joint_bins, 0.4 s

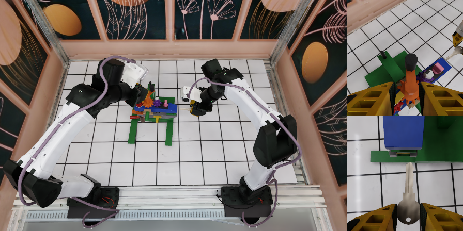R joints 24 98 87 -63 -26 -61, 312 -93 181, 5 49 -87, 100 -5 3, 24. L joints -30 76 83 -47 8 6, 311 99 315, 58 -50 -65, -64 -76 1, 23. Camera -167 -5 967, 49 -1 -87, -1 -100 1

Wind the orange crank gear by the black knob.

128 128 127 128 128 128 0 128 128 128 128 128 128 63
